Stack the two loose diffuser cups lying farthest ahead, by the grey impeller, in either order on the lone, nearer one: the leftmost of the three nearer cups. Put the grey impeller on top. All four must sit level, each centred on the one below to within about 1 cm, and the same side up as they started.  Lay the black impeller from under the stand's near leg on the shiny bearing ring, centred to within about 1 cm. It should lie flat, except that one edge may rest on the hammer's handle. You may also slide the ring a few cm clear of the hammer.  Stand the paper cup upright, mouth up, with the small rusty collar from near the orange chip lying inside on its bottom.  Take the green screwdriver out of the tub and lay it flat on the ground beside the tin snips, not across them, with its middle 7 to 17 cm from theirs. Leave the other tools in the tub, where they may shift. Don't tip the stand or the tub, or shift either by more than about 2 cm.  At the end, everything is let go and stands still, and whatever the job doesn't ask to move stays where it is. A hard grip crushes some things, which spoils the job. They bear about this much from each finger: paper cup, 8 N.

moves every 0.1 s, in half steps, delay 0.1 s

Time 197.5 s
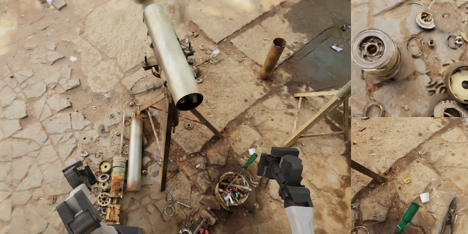C562 R597745320503568574600502494073 L389813316471583548588505547055

L645502475484558502489
L644504472484556502479
L643506469484556502492
L638506456485554505478
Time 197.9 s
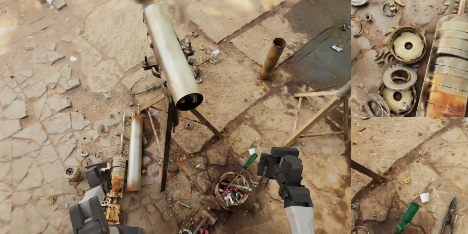C562 R597745320503568574600502494073 L410814313485587546598506519030

L630508444487552505491
L617510424488550508478
L608512409488548508492
L602512402488546508500
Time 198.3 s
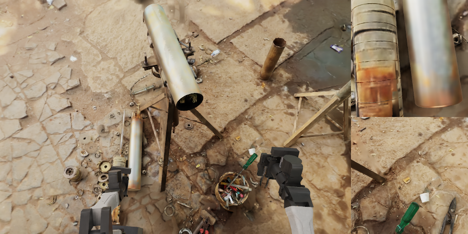C562 R597745320503568574600502494073 L436815303501591540598507481000

L600512403491544507500
L598514402492542508500
L596516402491540507500
L592516400491536507500
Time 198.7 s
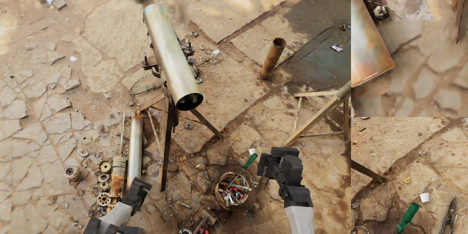C562 R597745320503568574600502494073 L452817289509594533588508453000

L591516402491534505500
L589518398491532507500
L589516403491532507500
L599510414492532503500
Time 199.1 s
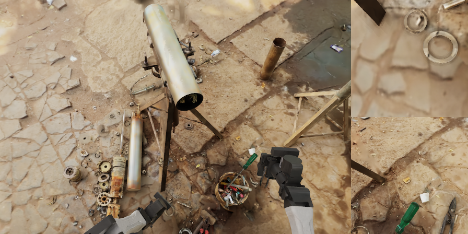C562 R597745320503568574600502494073 L469820272513597522570507429000

L609508418494532500500
L606510414494534500500
L601510410491536501500
L590508416490534502500
